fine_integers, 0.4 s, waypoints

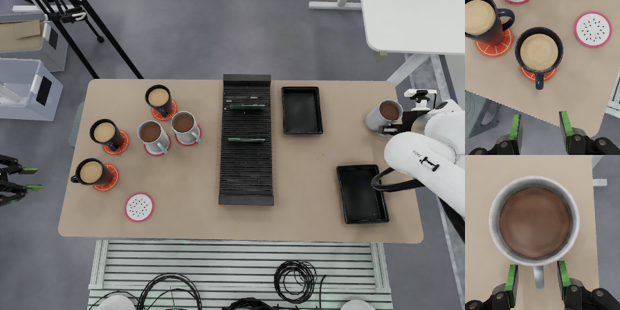R 625 -508 71, 40 0 -92, 1 -100 0, 43. L 419 567 182, 18 -40 -90, -91 -42 0, 43. Camera 294 2 855, 29 2 -96, 1 -100 -2
62475,-50843,7056,30712,99,6435,4285,41918,56712,18172,23974,-15337,5431,4276

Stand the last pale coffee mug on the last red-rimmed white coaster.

63200,-50809,5695,30724,104,6466,249,41909,56721,18168,23961,-15342,5428,4230
